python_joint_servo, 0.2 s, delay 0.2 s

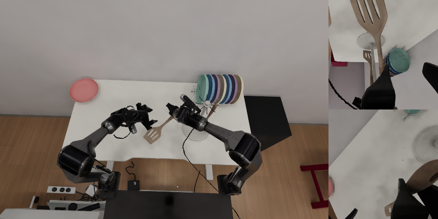R joints 52 100 -76 -26 51 104, 314 -27 268, 45 9 -89, -56 -75 -36, 23. L joints -23 81 -47 -44 29 -104, 296 95 266, 38 -56 -73, 89 44 12, 59. Camera -113 41 1141, 46 -1 -89, 3 -100 2
right.servo_j([0.902, 1.739, -1.331, -0.454, 0.892, 1.815])
right.gripper.move(0.023)
left.servo_j([-0.407, 1.419, -0.826, -0.761, 0.511, -1.823])
left.gripper.move(0.059)

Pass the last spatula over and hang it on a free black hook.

right.servo_j([1.009, 1.551, -1.105, -0.637, 0.930, 1.787])
right.gripper.move(0.000)
left.servo_j([-0.400, 1.425, -0.817, -0.764, 0.530, -1.816])
